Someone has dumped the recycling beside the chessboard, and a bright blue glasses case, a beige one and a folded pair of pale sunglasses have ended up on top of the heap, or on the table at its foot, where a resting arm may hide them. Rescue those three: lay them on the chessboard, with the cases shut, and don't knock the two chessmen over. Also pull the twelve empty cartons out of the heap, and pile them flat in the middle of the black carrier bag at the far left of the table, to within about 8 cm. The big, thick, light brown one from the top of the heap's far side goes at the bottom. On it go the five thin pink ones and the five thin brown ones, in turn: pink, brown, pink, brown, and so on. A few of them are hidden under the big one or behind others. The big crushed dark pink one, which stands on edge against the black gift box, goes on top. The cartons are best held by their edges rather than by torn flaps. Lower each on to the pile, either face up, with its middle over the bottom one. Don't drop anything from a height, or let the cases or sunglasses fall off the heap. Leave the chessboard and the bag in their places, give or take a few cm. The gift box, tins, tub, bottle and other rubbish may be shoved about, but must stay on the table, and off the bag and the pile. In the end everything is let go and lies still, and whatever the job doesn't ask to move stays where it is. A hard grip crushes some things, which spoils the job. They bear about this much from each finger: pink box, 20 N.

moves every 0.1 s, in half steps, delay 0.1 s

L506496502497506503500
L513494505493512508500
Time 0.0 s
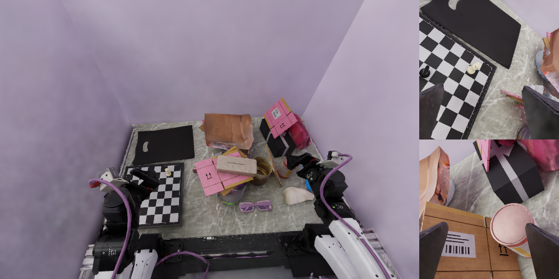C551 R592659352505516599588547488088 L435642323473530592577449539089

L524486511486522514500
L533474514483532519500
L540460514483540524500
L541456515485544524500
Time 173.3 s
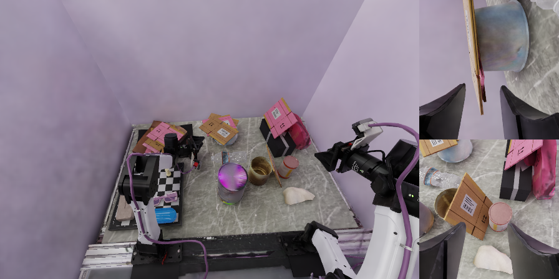C551 R593619334470534589595499532048 L490678394590523537481597488040

L538484511508516494500
L540488514508516494500
L540492512506514496500
L538494507506514496500
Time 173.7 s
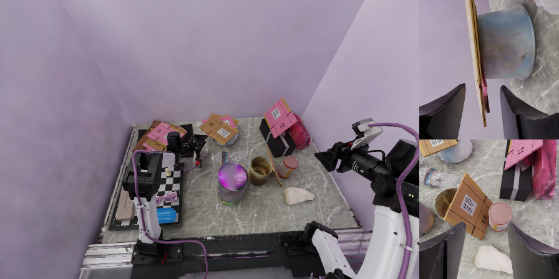C551 R593619334470534589595499532048 L493679396592521534481598490040

L533490508506512496500
L533488509506512496500
L531490509506512496500
L530488506506512496500
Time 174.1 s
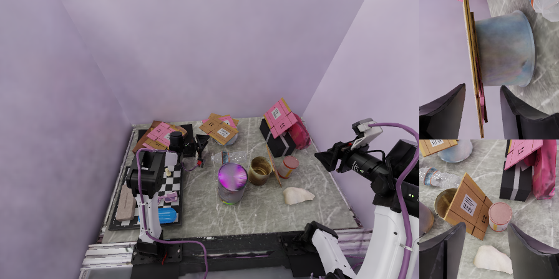C551 R593619334470534589595499532048 L495680397593520532482598491040

L525486502506510496500
L521486501505508498500
L519484500505508498500
L519484500503508497500
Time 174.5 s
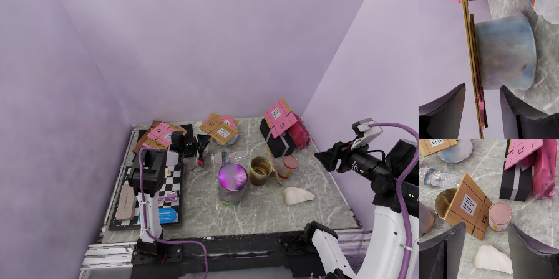C551 R593619334470534589595499532048 L496680397593519531482598492040

L519484500503508497500
L515486501503506497500
L509494499
hold
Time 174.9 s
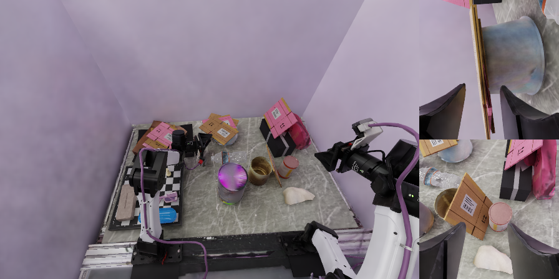C551 R593619334470534589595499532048 L498678397594518529483598495040

hold
hold
hold
hold
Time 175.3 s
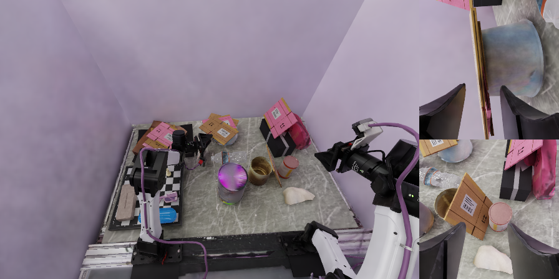C551 R593619334470534589595499532048 L499678397594517528484598494040

L513498507500500500494
L528496510500500500494
L526498509499500502495
L531500509
L524504511
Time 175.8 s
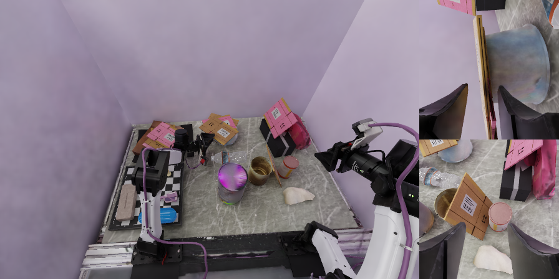C551 R593619334470534589595499532048 L503677397595516526484599496035

L520508516499494504500
L512512515497492503500
L510512514497492503500
L508510513497492501500
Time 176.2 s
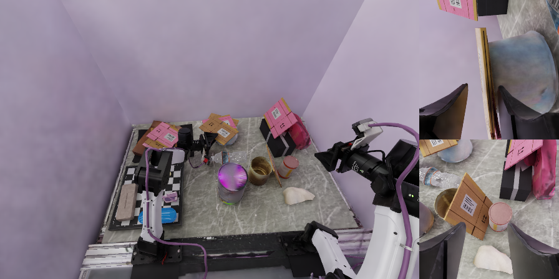C551 R593619334470534589595499532048 L506678398595517525484599495035

L511508517499492502500
L514506515501494503500
L514504515501494503500
L508502513501494503500
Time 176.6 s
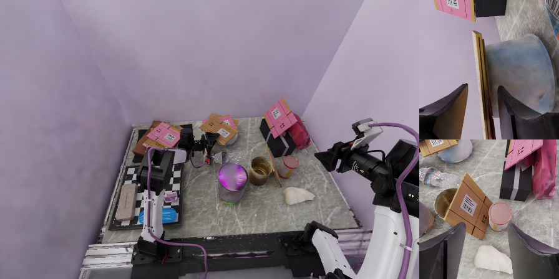C551 R593619334470534589595499532048 L509678399595517525484599495035

L502502511501492503500
L497504509499492502500
L497504509499492502500
L497504509499494502500
